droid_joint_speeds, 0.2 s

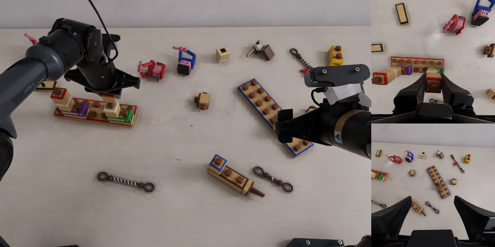R joints 27 58 -51 -22 58 38, 242 -221 249, 59 4 -80, 7 -100 0, 100. L joints -19 111 -84 1 59 -10, 394 181 124, 18 -1 -98, -14 -99 -2, 31. Camera -4 8 698, 47 -1 -88, -2 -100 0

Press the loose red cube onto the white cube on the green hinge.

[0.00, 0.00, 0.00, 0.00, 0.00, 0.00, 0.00, 0.09, -0.07, 0.21, -0.05, -0.15, 0.14, 1.00]
